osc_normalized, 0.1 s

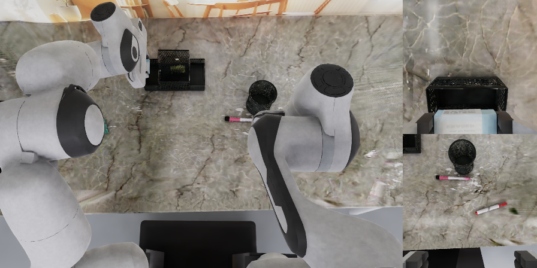R 333 -215 311, 1 -1 -100, 2 -100 1, 78. L 631 186 86, 1 -25 -97, 100 5 0, 50. Camera 48 -7 1126, 32 1 -95, 3 -100 0

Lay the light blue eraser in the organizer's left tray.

[0.000, 0.000, 0.000, 0.000, 0.000, 0.000, -1.00, 0.000, 0.000, 0.000, 0.000, 0.007, 0.002, -0.16]
